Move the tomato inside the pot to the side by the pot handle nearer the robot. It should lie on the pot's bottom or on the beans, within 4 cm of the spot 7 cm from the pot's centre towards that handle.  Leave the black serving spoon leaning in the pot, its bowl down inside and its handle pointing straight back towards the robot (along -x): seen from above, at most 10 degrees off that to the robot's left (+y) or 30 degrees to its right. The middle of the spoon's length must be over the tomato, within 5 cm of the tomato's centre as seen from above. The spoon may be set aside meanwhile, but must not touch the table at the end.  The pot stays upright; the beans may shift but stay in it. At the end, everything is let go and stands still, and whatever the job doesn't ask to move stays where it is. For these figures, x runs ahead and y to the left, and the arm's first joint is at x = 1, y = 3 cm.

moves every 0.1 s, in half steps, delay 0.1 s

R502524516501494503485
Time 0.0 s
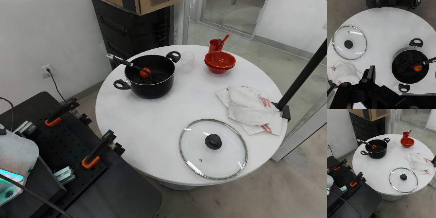C550 R469491350500600495421503561088e387432267

R502550533503490503485
R503550536503490503487
R502562544502486505500
R504568551504484506500
R503576557506482507500
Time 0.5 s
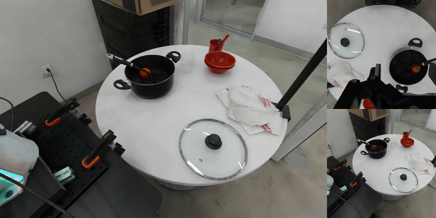C550 R470498355499600495418502558072e389431269

R502560544504484506500
R502560544504484506500
R504562549506484507500
R503572557508482507500
R502558544506486507500
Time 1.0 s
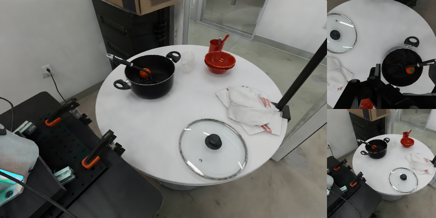C550 R470511363497600497413499550072e395429274

R503562546506484507500
R504564549506484507500
R506572556506482507500
R504558545504486506500
R505562547503484508500
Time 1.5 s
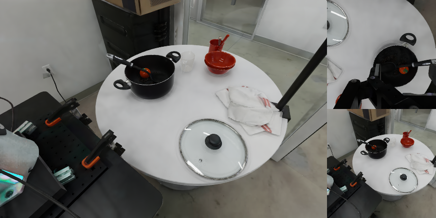C550 R471523371495600498409496542072e401428281

R506564550506484507500
R508572557508482507500
R506556545506486507500
R507560548506486507500
R507562552506484507500
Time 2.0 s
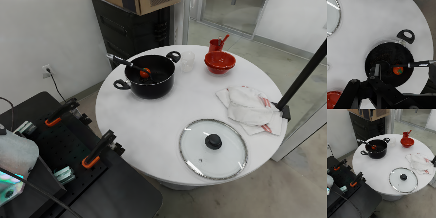C550 R471536379492600499406492534072e407428290

R509568559506482507500
R510554551504486506500
R511558554504486506500
R513562559506484507500
R513570565506482507500
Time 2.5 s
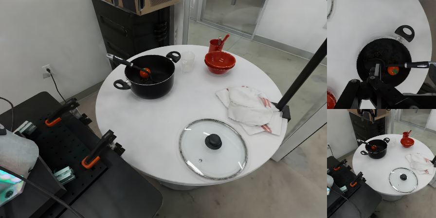C550 R471547386489599500404489526072e414429300

R511554554504486506500
R512560556504484506500
R513564561506484507500
R512570567506482507500
R510556558505486504500
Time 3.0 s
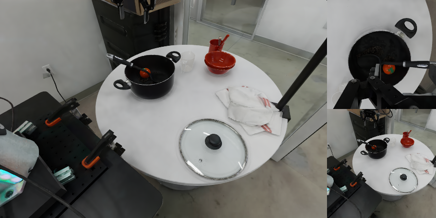C550 R472559394486599501402486517072e420433311

R509562559504484506500
R509566564506484507500
R509572570506482507500
R510558558507486505500
R511562560507486505500
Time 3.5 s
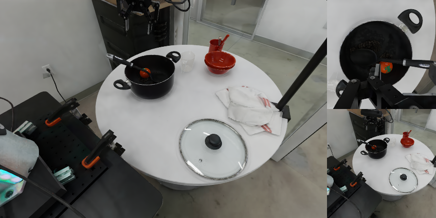C550 R472573403482598501402482507072e427440322

R512566563507484505500
R512572569508482507500
R511558558506486507500
R513564559506486507500
R516568562508486507500
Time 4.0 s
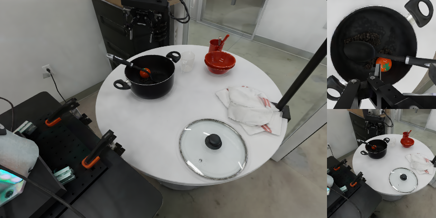C550 R473585410480598500402480498072e433448332

R516574569508484507500
R514558557508488507500
R514564562508486507500
R514568563508486507500
R514570568508484507500
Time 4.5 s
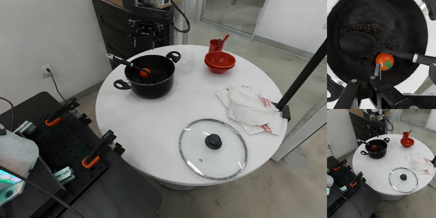C550 R473595417477597500403477490072e438457339

R513560559509488506500
R513554555507488505500
R513546548507488505500
R512540546507490505500
R512534539506490507500
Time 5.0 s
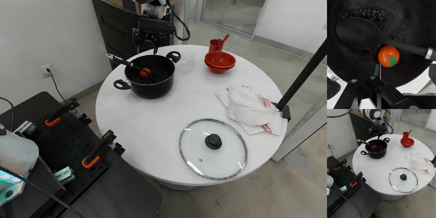C550 R474607426475597501405476482072e443468346

R510528534504492506500
R511522528504492506500
R508516524502492505500
R506514522502492505500
R505512519502492505500
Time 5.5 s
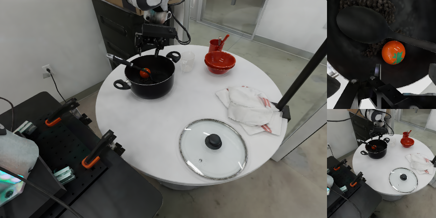C550 R475612430474597502405475479072e445474349

R505512519502492505500
R505508515500494504500
R506504511500496504500
R505500509
R506498507
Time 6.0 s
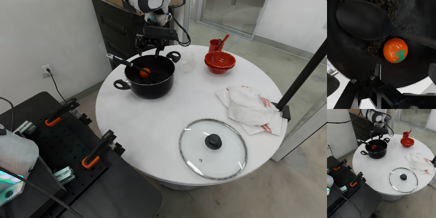C550 R475614431473596502406474478072e445477350

R505496504
R505496504
R505498504
R504500501
hold
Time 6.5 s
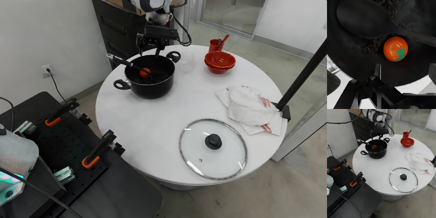C550 R476613432472596502407473477072e446478350

hold
hold
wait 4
R491526501
R483556504
R483556504
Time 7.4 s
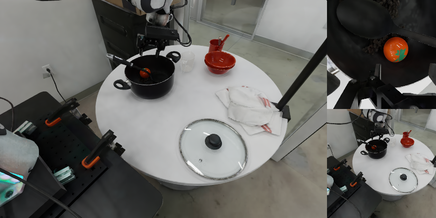C550 R475615432471596501407472476072e447479350

R482574508
R483584510
R486576514
R486578514
R486576514
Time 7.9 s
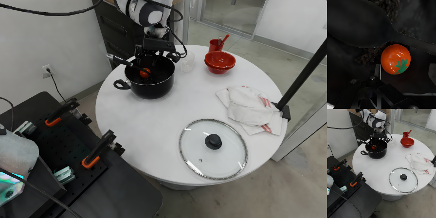C550 R471627431470595500407471476072e448487352

R490568515
R492560514
R495548513502500494500
R497538514502500494500
R499528513502500494500
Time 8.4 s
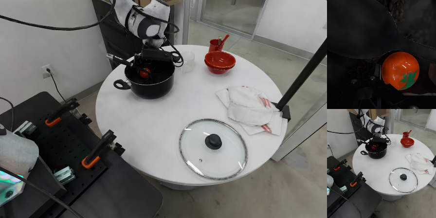C550 R467639431470595500408471476072e448495355

R501524513502500494500
R502516512502500494500
R505512510502502494500
R503508510502502494460
R503506510502502494460
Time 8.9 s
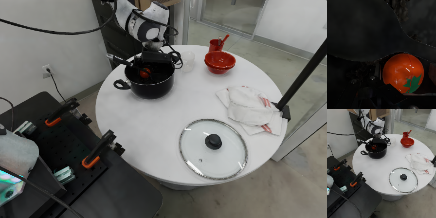C550 R467641432470595500408471475072e447497355

R503506508502502494460
R502508505502502494460
R501510503501502496460
R501510503501502496460
R500510500501502496460
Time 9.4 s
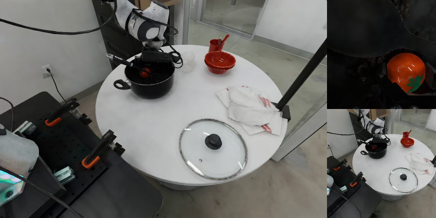C550 R467640433471596501407472475055e447498355

R499510497
R500510496
R500510496
R498510495
R507486494
R513460494
R524420492
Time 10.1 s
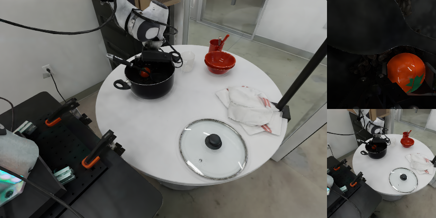C550 R468640434471596502407473475055e447497355

R532382489
R538350485
R537332476495500502490
R522368470494500504490
R509412467492500503490
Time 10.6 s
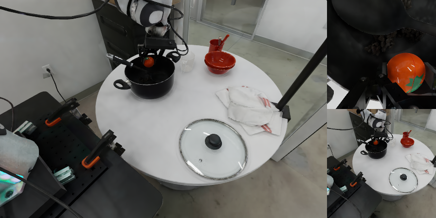C550 R475624437473596504406475475055e447488353

R495454464492500503490
R490480466492500503490
R490486470492500503490
R494484476495502502490
R498480482
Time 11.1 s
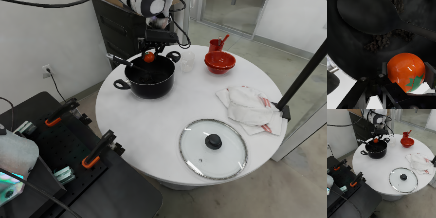C550 R475618434473596503407474475055e447482351

R501478487
R499482491
R500490496
hold
R500506500
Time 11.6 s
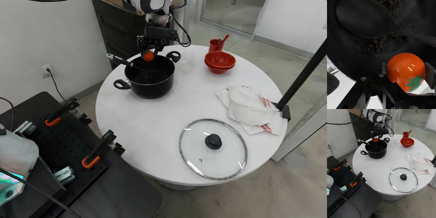C550 R475615432472596502407473476055e447479350

R499508502
R500506504
R502506505
R502504505
R502504505
R502504505
R502504505
R502504505
R502504505
R502504505
R502504505
R503504508
R502502507
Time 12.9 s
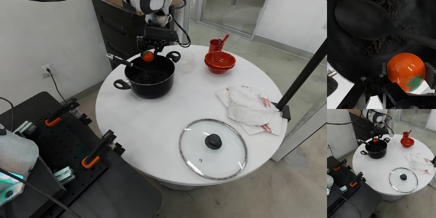C550 R475615432472596501407473476055e447479350

R502502505
hold
hold
hold
hold
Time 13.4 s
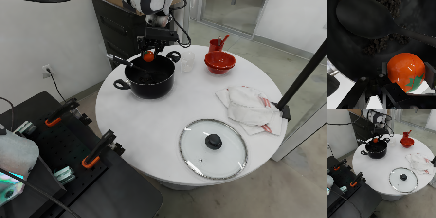C550 R475616432472596502407473476055e447480350

hold
R495500485497508501490
R492500471497518501490
R489502446496534500490
R483500424493546502490
R476494407492554503490
R476484398492556503490
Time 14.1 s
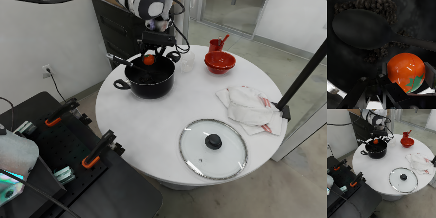C550 R475619427473596504404473494055e447477348

R475478394493558502490
R476474392491558501490
R473482388491558501490
R472488390491558501490
R471516409493548502490
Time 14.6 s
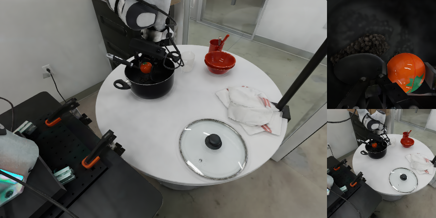C550 R472620414475596509407473525055e447471345

R472542429494536500490
R476546452496526500490
R477558472497516501490
R480568486499512502490
R485566494501508503490
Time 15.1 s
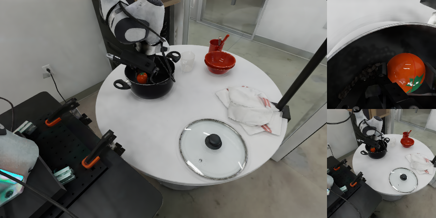C550 R468629404477597510412475541055e447471345

R489562500502508501490
R497550503502508501490
R499538502502506501490
R502526501501506503490
R502518501501506503490
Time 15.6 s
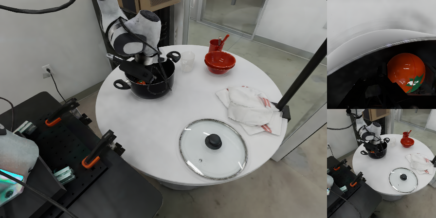C550 R465639404477597509413475542055e449479348

R503510499502506501517
R501506496502506501517
R501504496502506501517
R500504494501506503512
R502502494
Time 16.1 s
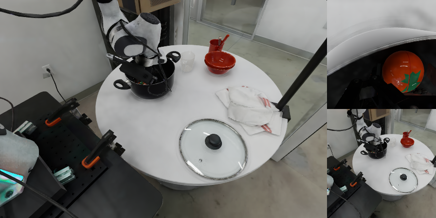C550 R465641405477597510413475542070e449481349

R502500494
R502500494
R500500496
R500500496
hold
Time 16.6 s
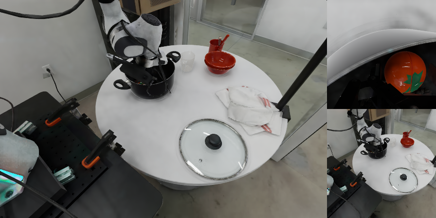C550 R466641405477597511415474545072e450481348

hold
hold
R504466495
R509432493
R515388489
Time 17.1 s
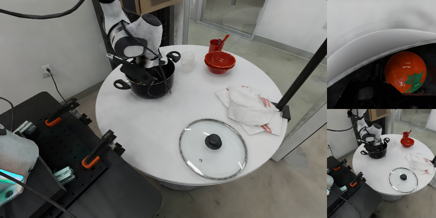C550 R466640405477597511414474544072e450480348

R518350481
R505338481494510500487
R494340483490524498487
R473374487486538497489
R457406496483546495500
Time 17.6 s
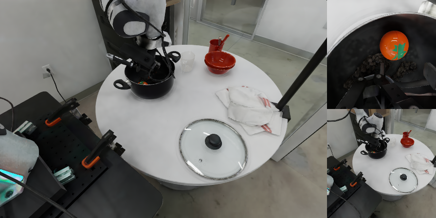C550 R471619407479597514416474549059e445466342

R445440502482552497500
R445458508483554495500
R453470511483556495500
R460474514483558493500
R464474516486558492500
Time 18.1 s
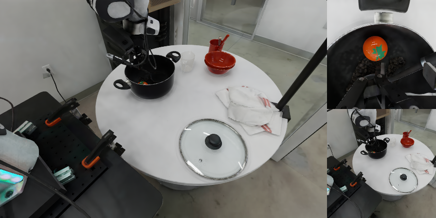C550 R462610411484598512434481573058e432457343

R465472518487558490500
R464472520487558490500
R464470520487558490500
R463470522487558490500
R463470524488558491500
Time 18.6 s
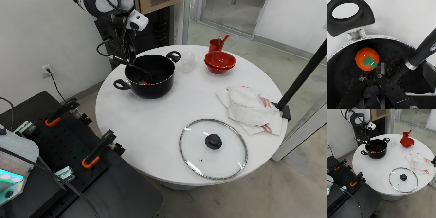C550 R455608416491599508461489592058e421457347

R476474516490542494500
R479476515489538496500
R484478513489536496500
R487480512489536496500
R490484509489526496500
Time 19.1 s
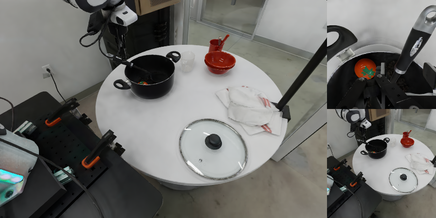C550 R449606420496600506486493599058e411456349

R491486507489524496500
R493488508489522496500
R493490508490524494500
R492490510490524494500
R489492511490524494500
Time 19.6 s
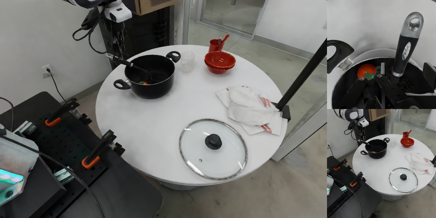C550 R446604422497600504500496600058e407456349

R494492509491518494500
R500494506491512494500
R504494501491508496500
R507494498493506497500
R507494498493506497500
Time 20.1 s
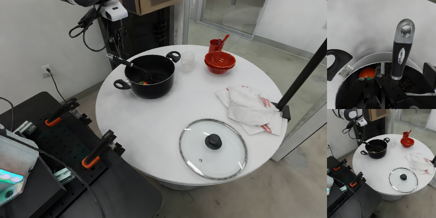C550 R444604423498600503506497600058e405457350

R507494498493506495500
R504494500495504496500
hold
hold
hold
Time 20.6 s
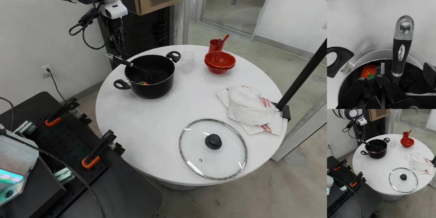C550 R445603423500600500508500600058e404457350

hold
hold
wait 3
R497524501
R497548501
R497562501
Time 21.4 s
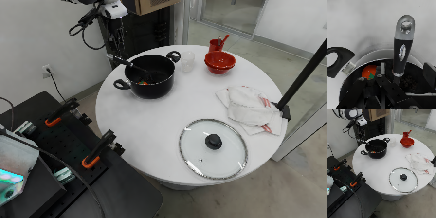C550 R445604422500600499508501600058e403458351

R498566506
R500558511
R501546513506504502500
R500534515507504503500
R500524517507504503500
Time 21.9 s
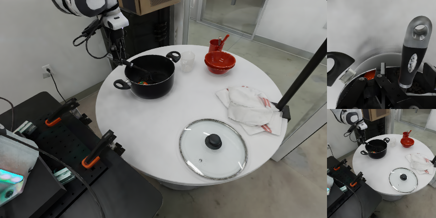C550 R445614421501600496508503600058e404464355

R499516514507502503500
R497510514507502503500
R497506514507502503460
R497504512507502503460
R497504512507502503460
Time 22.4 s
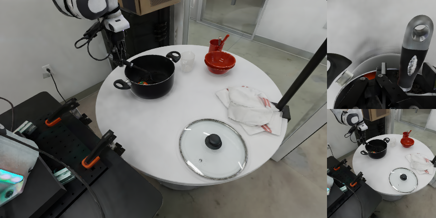C550 R445615422502600496508503600047e404466356

R496504509507502503460
R497504507507502505463
R499504504505500504471
R497504501503498503472
R498504499502498501472
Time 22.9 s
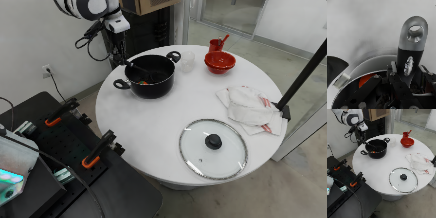C550 R445616423500600500510500599028e405466356

R497502497
R497502497
R497502497
R497502497
R497480497
R497458497
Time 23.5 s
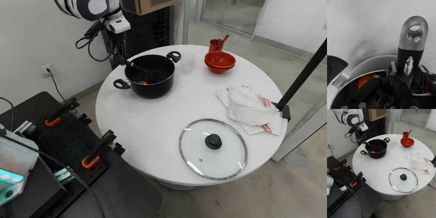C550 R445616423500600500509500600028e406465356

R497458497
R498460495
R497466490
R497472486
R498476484
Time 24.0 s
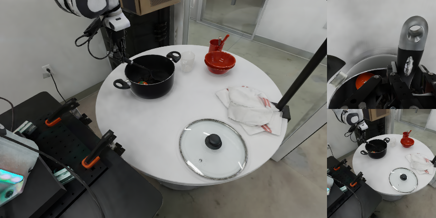C550 R445613425500600502509498600028e406464355

R498476484
R500478485
R498482488
R499488491
R500496496
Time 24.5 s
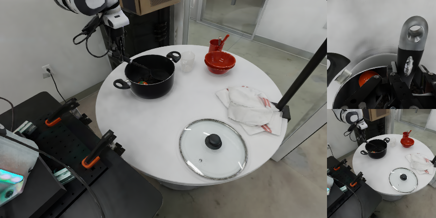C550 R445611423500600501509499600028e405462354

hold
R502504501
R501504503
R503504503
R503504503
R501504503
